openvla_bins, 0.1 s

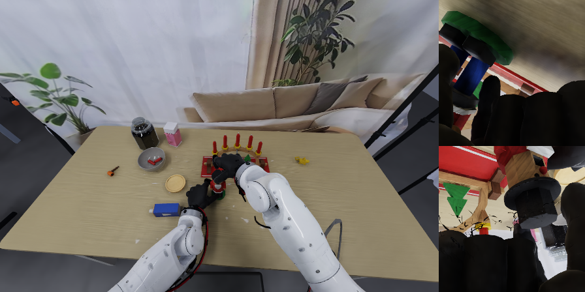R -3 105 640, -70 48 53, 1 74 -67, 42, tips 2 -120 208, 14 -167 199, -4 -128 129, 4 -129 100, 23 -132 101. L -20 198 737, 83 0 55, -42 -66 62, 33, tips -18 139 196, -5 174 189, -21 138 96, -6 135 87, 11 128 81. Camera 708, -1 -67 -74

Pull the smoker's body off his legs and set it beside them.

127 129 129 127 128 128 0 133 122 125 131 136 124 128 128 128 128 128 128 128 128 128 129 127 128 129 127 129 0 134 135 125 132 120 123 128 128 128 128 128 128 128 128 128
